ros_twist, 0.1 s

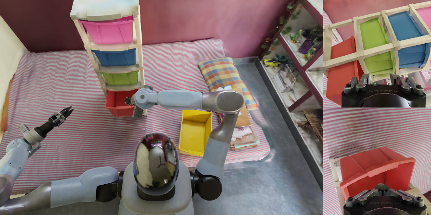R 467 171 411, 45 41 -80, -4 90 44, 0. L 397 474 454, 76 -65 0, -17 -20 97, 43. Camera -111 -1 1313, 52 -3 -86, -1 -100 2

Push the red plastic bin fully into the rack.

right_twist: {linear: {x: -0.074, y: 0.075, z: -0.093}, angular: {x: 0.24, y: -0.03, z: 0.04}}
right_gripper: {position: 0.000}
left_twist: {linear: {x: 0.000, y: 0.000, z: 0.000}, angular: {x: 0.00, y: 0.00, z: 0.00}}
left_gripper: {position: 0.043}
